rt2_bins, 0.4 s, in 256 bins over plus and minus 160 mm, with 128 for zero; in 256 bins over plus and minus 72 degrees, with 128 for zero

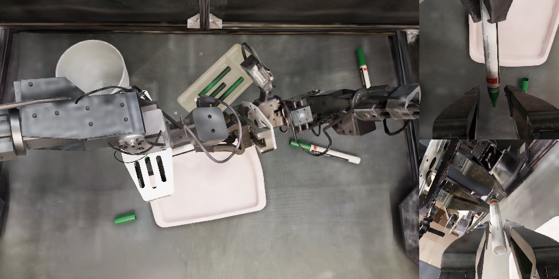R 136 6 128, -32 95 4, 54 21 -82, 13. L 108 87 129, -1 2 -100, -96 -29 0, 27. Camera -3 -5 703, 25 -1 -97, 1 -100 1

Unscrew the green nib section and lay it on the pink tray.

0 128 128 128 128 128 128 255 128 128 128 128 128 128 255
